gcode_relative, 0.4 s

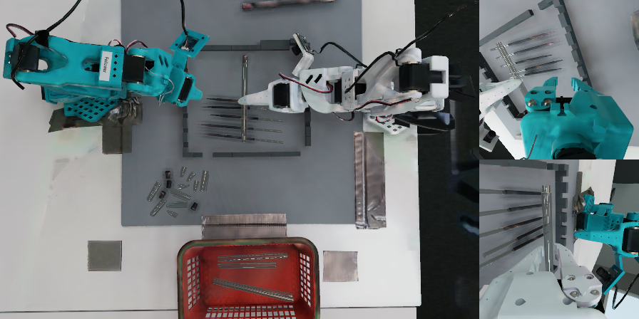R -14 -8 55, -5 90 -44, -3 44 90, 9. L -9 71 56, -3 -35 -94, 33 88 -33, 17. Camera -117 -19 865, 1 2 -100, 5 -100 -2

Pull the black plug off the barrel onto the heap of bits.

T1 G91 G1 X-14.4 Y5.8 Z0.6 A0.3 B0.1 C4.5 S0.0
T2 G91 G1 X30.0 Y3.3 Z7.0 A-8.8 B2.0 C13.8 S16.9
